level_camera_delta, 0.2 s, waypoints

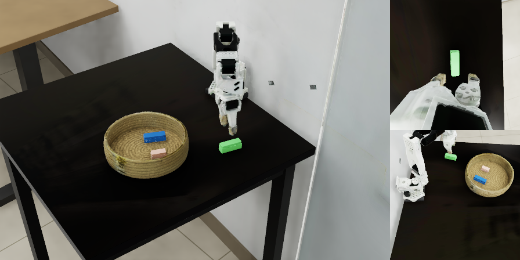R 80 783 1025, 0 100 -8, 38 -8 -92, 36. Camera 854, 0 61 79, 100 0 0

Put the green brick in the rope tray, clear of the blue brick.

R506512499503499500501
